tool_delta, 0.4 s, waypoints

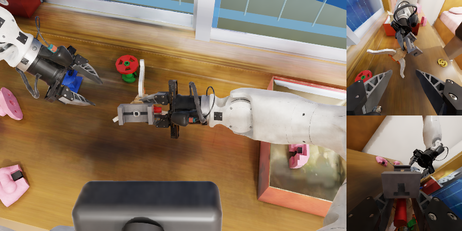R -88 707 414, -98 14 10, -4 -73 68, 30. L -205 666 441, 70 70 -14, -19 0 -98, 60. Camera 854, -1 87 49, 100 1 0

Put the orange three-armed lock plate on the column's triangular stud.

R498500511496500534470 L500500500500500500501
